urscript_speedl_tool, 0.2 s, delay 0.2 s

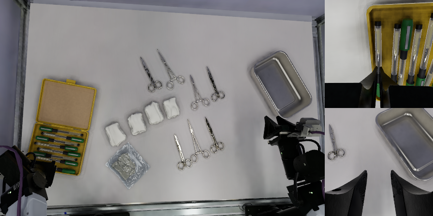R 459 713 42, 0 35 94, 100 0 0, 37. L -266 820 -123, -29 96 6, 21 1 98, 1. Camera 850, 13 99 10, 99 -13 0

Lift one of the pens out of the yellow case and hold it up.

speedl(in_tool([0.000, 0.000, 0.000, 0.00, 0.00, 0.00]), a=5) # right
rq_move(146) # right
speedl(in_tool([0.028, 0.009, -0.035, -0.12, 0.12, -0.05]), a=5) # left
rq_move(177) # left
